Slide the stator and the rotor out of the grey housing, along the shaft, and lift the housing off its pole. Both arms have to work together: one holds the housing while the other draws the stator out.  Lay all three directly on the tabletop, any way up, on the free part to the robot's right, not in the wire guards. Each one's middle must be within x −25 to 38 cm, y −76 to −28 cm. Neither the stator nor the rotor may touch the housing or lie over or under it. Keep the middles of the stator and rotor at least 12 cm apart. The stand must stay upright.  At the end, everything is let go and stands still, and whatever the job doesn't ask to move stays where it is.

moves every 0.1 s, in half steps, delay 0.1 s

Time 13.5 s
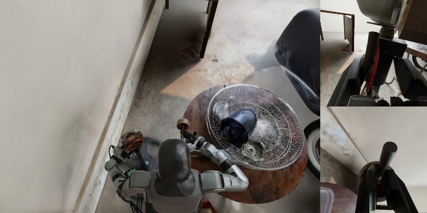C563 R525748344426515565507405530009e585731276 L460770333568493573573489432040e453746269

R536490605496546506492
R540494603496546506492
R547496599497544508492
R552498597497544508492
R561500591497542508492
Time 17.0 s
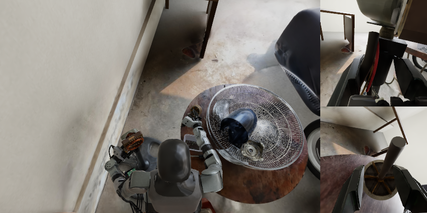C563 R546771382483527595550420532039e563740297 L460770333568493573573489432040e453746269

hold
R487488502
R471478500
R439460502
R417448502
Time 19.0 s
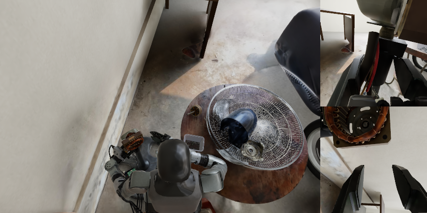C563 R483735331412511546498402519040e566739294 L460770333568493573573489432040e453746269

R424490447529480504500
R441498477522492505500
R455500495519500502500
R478502506512504501500
R492498506505504502500
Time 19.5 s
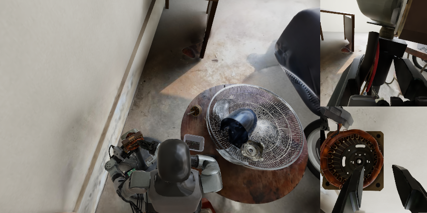C563 R468733322407502535499400502040e557741296 L460770333568493573573489432040e453746269

R500498504
R501496502
R501496502
R501496502
R501496502
R501496502
R501496502
R501496502
hold
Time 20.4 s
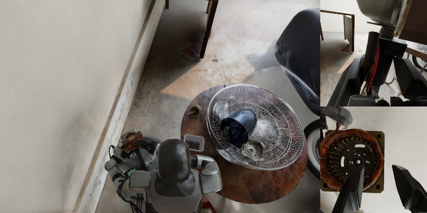C563 R468733322407501537499400501040e555742297 L460770333568493573573489432040e453746269

R488496508
R475496512
R463498520
R457500522
R459502521
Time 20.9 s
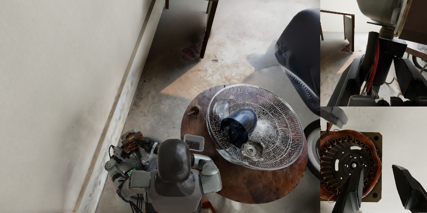C563 R463732324407500537500400500040e551741298 L460770333568493573573489432040e453746269

R464502522
R471502518
R476500516
R486502509
R494502505
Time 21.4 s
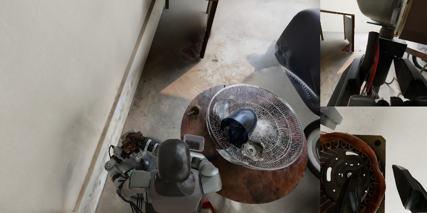C563 R457732328407500537500400500040e544740300 L460770333568493573573489432040e453746269

R498500501499498498460
R498498501500498500460
R499494503501498502474
R499490503501500502477
R499490503501500502478
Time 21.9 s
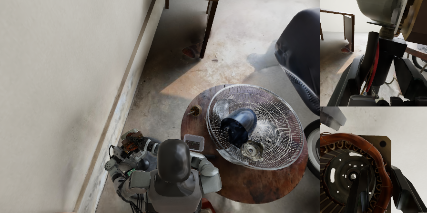C563 R456734328407502537499400501023e544740300 L460770333568493573573489432040e453746269

R499490503503500501478
R499490503
R499490503
R499490503
R499490503
R499492503
R499492503
R501492502
R501492502
R499492503
R499492503
R501492502
R501492502
R499492503
R498478501507500510490
R498462501512500516490
R504462494512500516490
R507462488511500515490
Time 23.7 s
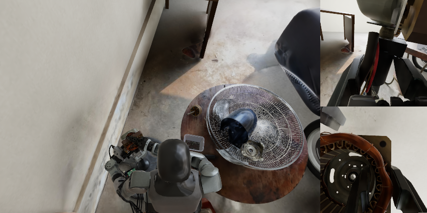C563 R456734328407501536499400501023e544740300 L460770333568493573573489432040e453746269

R512460479509500515490
R516458473509500515490
R519454469509500518490
R519448460511496519490
R518444458511482524490
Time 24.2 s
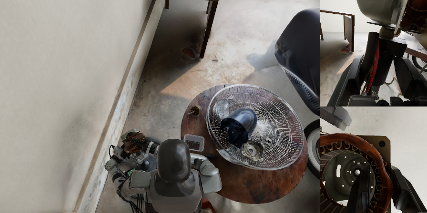C563 R460735325408502538497400500022e548741299 L460770333568493573573489432040e453746269

R513442456511468524490
R520452457504456522490
R528456460498452523490
R540452463493450523490
R546452463489448523490
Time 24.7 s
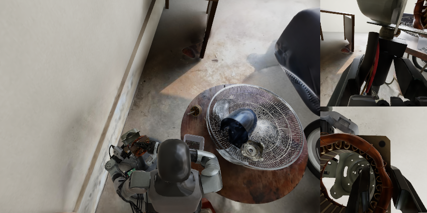C563 R466736319401502517498400498022e557737302 L460770333568493573573489432040e453746269

R554456470487452519490
R561458475483454519490
R566456480481458516490
R569452483480460514490
R574450483479462508490
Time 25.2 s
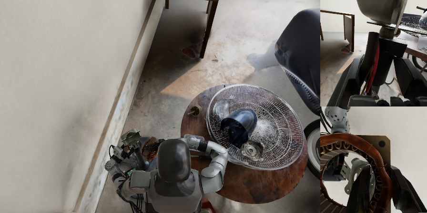C563 R480737314401505484494400505022e568727307 L460770333568493573573489432040e453746269

R576452484478464504490
R576454482477466498490
R573458481477468493490
R570460480481474487490
R567462482481478483490
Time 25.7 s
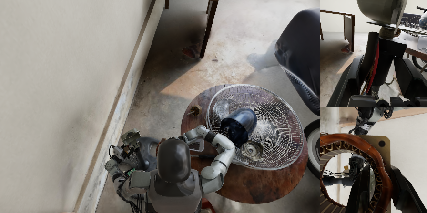C563 R497737310411518458476403510022e573716310 L460770333568493573573489432040e453746269

R564468481483482479490
R561470480483484477490
R559478481485488474490
R559482479486490471490
R558490477485494469490
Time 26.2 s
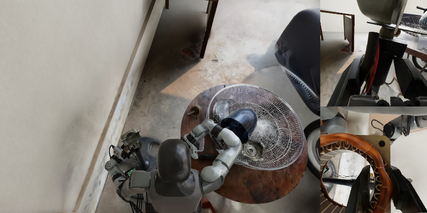C563 R513740305428542445446416507022e576704311 L460770333568493573573489432040e453746269

R560494472487494468490
R562504468488496466490
R562512468490498465490e521474479
R564522463489502463490e526484475
R567530464491504462490
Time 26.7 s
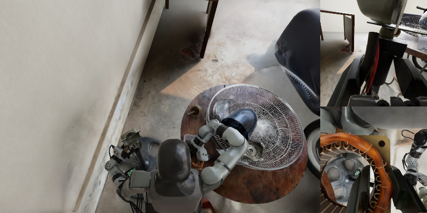C563 R529745300450563440420440503022e579695308 L460770333568493573573489432040e453746269

R570540460493504461490
R573550459494504459490
R575562458496504458490
R576570455494504454490
R565576460494504454490
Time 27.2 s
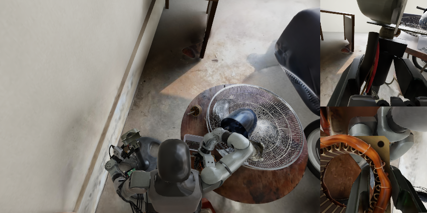C563 R546758292474575439405470504022e583695304 L460770333568493573573489432040e453746269

R556578465495506456490
R539572475495506465490e498544505
R529562482495506471490e496546506
R516550492496504482490
R510542502499506489490
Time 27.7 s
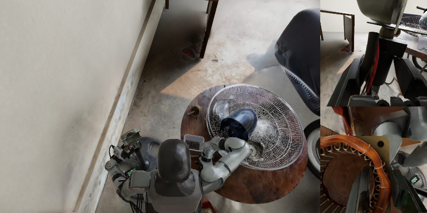C563 R554774286493578438400496505022e583703305 L460770333568493573573489432040e453746269

R512536501499506494490
R513532498498506496490
R513526500
R513520498
R514512496
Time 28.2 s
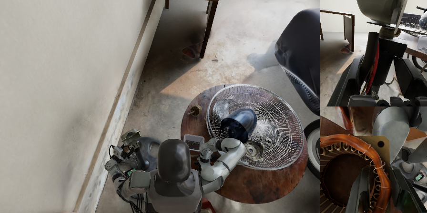C563 R554781287495580440400498506022e580709306 L460770333568493573573489432040e453746269

R513508494497504495490
R512506492497506495490
R512506492497506495490
R513506494497506495490
R513506494497506495490
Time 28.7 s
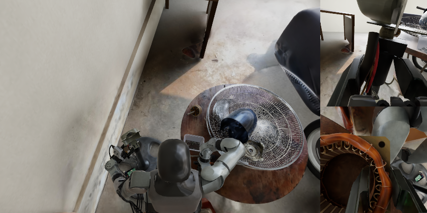C563 R554782287495580440400497505022e580709306 L460770333568493573573489432040e453746269

R513506494497506495490
R513506494497506495490
R513506494497506495490
R513506494497506495490
R513504494497504495490
R512504492496504495490
R510504493496504497490
R510504493496504497523 L498500501500500500517
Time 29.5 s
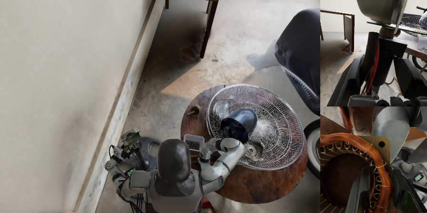C563 R554782287494580440400497506022e580709306 L460770333568493573573489432040e453746269

R510504493498504496523 L498500501500500500517
R510502493498502496518 L498500501500500500514
R506500495 L503502492
R504498494 L502502490
R504498494 L503502492
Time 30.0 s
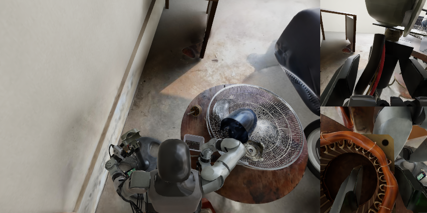C563 R555783288495580440400499507043e580709306 L460770335566493575574488434055e454746270

R503498492 L503502492
R504484505 L494502483501498502500
R505468515 L488504475501492502500
R504440536 L479502461504486503500
R499420549497506504500 L472500456504484503500
R488412554501516522500 L472498454503486507500
R477414555505526538500 L473498453503488512500
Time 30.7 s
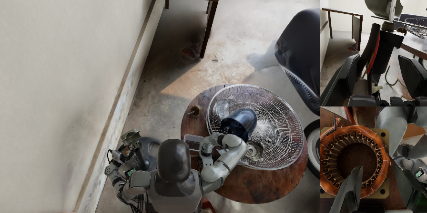C563 R556773295494581441400498507043e580703307 L456772329559494581580487441055e455746264

R454414562503534547500 L483500464505490524500
R434412571499538549500 L492502473505490535500
R416420571491544546500e490500511 L502506477503492545500
R410428567485548543500e485506516 L509510476500494547500
R400438565480552536500 L513510476496494548500
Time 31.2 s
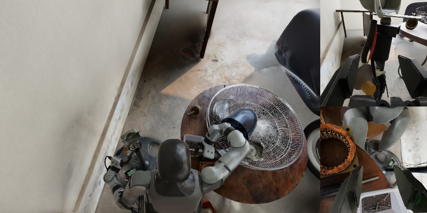C563 R545756308458573446410471531043e581698306 L452772324550502587587503450055e456744256

R397446564477554531500 L517512479494496547500
R398460559474556525505 L520514477491498546500e503472450
R398470555473558522505 L523514478487498544500
R394478548473558522500 L526512475480500543500
R394486543472558520500e492518506 L524510475477500540500
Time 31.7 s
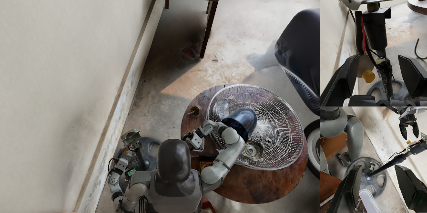C563 R524749318427553457435465568047e577700311 L453775320539523589585528456055e457739246

R396494538473556517500e492524506 L518504478474502534500
R397496535474556519500 L510498480472500531500
R396500529476556520500 L503494483477502522500
R400506523476558520500 L498492486481502516500
R403514515478558519505 L499496489488502508500
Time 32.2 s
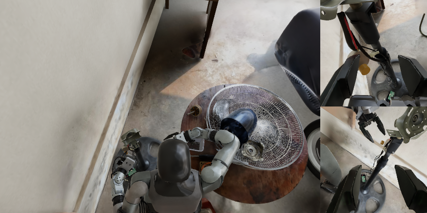C563 R502751324409537482472477593047e573706313 L455775317530544584580536453055e458733239

R407518509481558520505 L499500489492502506500
R411520504483560521500e465576497 L499502489495504504500
R417520502486560522500e460588486 L498504487495504504500
R424516503491560524500 L501504488495504504500
R430514502498558523500 L501504488495504504500
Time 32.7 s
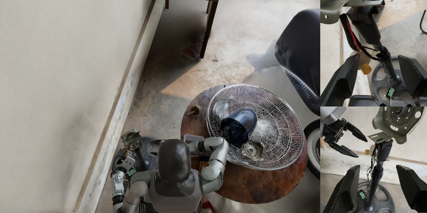C563 R482758322405524518516492598052e565721312 L455774317528547583580536452055e457732238

R445512506500558522500 L501504488495504504500
R460512510503560521500 L500504487497506504500
R475504512505552520500 L500504487496506502500
R484498514508544516500 L500504487496506502500
R490492520508530512500 L500504487495504503500
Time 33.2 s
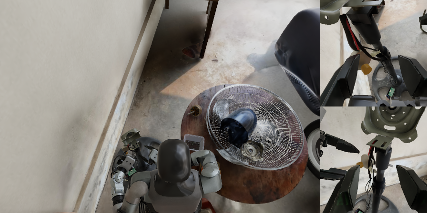C563 R472763320417512555555499584052e552738303 L455774317528547583580537452055e457732238

R488492517507520510500e477520471 L501504488495504504500
R493494512503510507500e489512481 L501502488497504504500
R496492506503504505500 L501504488497504504500
R496490502 L501504488496504502500
R496490500 L501504488496504502500
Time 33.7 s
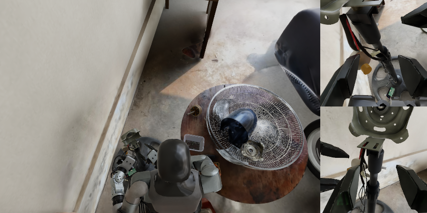C563 R471763323424507565565498576052e548741298 L455774317528547583580537452055e457732238

R496490500 L501504488496504502500
R495490498 L501504488495504504500
R496492497 L501504488495504504500
R496492497 L501504488495504503500
R495492498 L501504488496504502500
R495492498 L500504487496504502500
R496490497 L500504487497506504500
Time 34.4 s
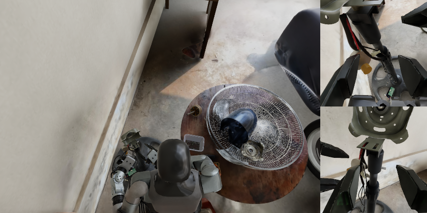C563 R471763323424507565565498576052e548741298 L455774317528548583580537452055e457732238

R496490497 L500504487497506504500
R494490496 L500506487495504503500
R494490496 L501504488495504503500
R494490496 L501504488495504503500
R496490497 L503502488497506504500
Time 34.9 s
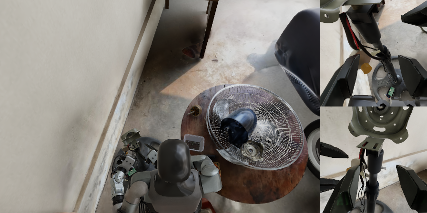C563 R471764323424507565565497576052e548741298 L455774317528548583580537452055e457732238

R496490497 L501504488497506504500
R496490497 L501504488497506504500
R494490496 L500506487495504503500
R494490496 L501504488496504502500
R494490496 L501504488496504502500
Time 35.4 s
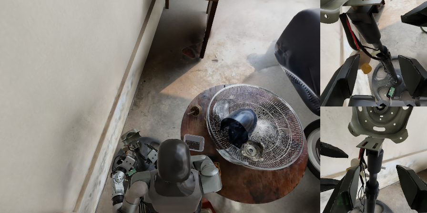C563 R471764323424507565565497576052e548741298 L455774317528548583580537452055e457732238

R496490497 L501504488497506504500
R496490497 L501502488497504504500
R479488508 L501504488497504504500
R465488519 L501502488496504502500
R449488533 L501502488496504502500
R447492543497500504500 L501504488496504502500
R451494541 L503504488495504503500
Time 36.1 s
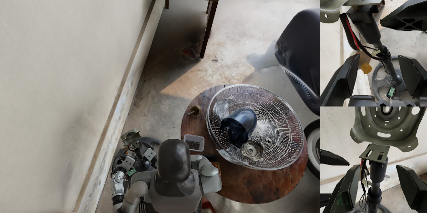C563 R464762326423506564563497577052e543741298 L455774317528547583580537452055e457732238

R462498538 L503504488495504504500
R472498531 L501504488497506504500
R478496524 L501504488496504502500
R486496513 L501504488496504502500
R492494506 L501504488496504502500
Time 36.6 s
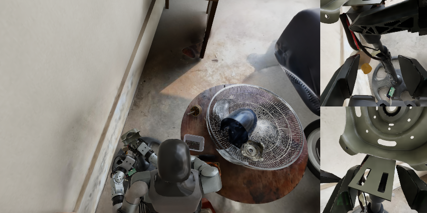C563 R457763333423506564564498577052e534739297 L455774317528547583580537452055e457732238

R496494502500500504460 L503502488497506504500
R495492498500500504460 L504502489497506504500
R494490496500500504462 L504504489495506503500
R494492496499500503472 L501504488495504503500
R494492496499500503472 L501504488496504502500
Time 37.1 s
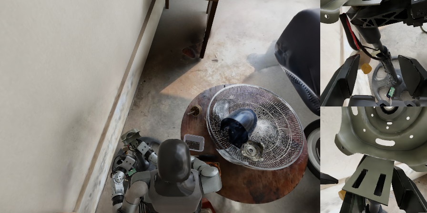C563 R457763334424506564564498577029e533739297 L455774317528548583580537452055e457732238

R494492496499500503472 L501502488497504504500
R493492494 L501502488497504504500
R493492494 L501504488497504504500
R493492494 L501504488496504502500
R494492496 L501504488496504502500
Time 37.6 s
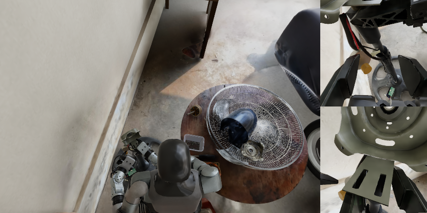C563 R457763334424507565565498576029e533739297 L455774317528548583580537452055e457732238

R494492496 L501504488496504502500
R494492496 L501504488496504502500
R496492495 L501504488496504502500
R496492495 L501504488496504502500
R496492495 L501504488496504502500
R495492498 L501504488496504502500
R494492496 L500502491
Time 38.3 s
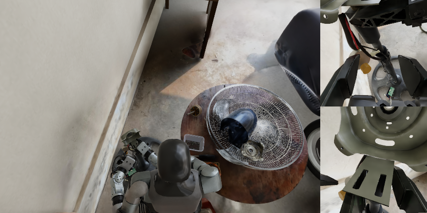C563 R457763334424507565565498576029e533739297 L455774316529548583579537451055e457732238

R496494497 L501502493
R496494497 L500502496
R496494497
R496494497
R496494497
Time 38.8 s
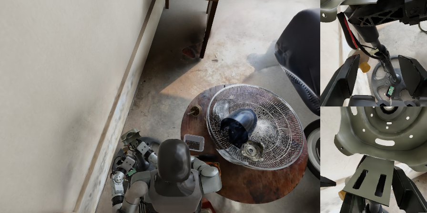C563 R457763334424507565565498576029e533739297 L455774316529548582579536451055e457731238

R496494497
R496494497
R496494497
R496494497
R496494497
R494478496502496508490
R491464495504496514490
R490452494508496516490
R488438493509496520490
R487430491510494522490
